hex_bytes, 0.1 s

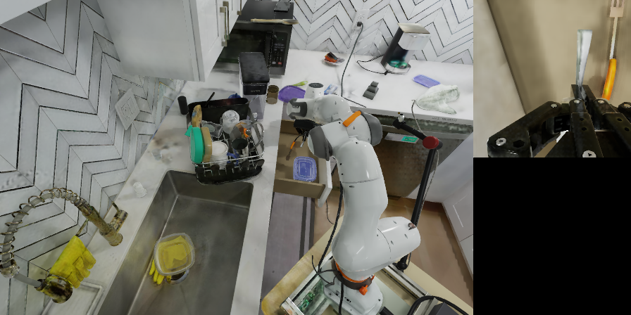R 388 976 986, 5 100 -3, -91 6 42, 7. Camera 872, 0 76 65, 100 0 0

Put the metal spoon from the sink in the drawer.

8007F68BA800800800FFE
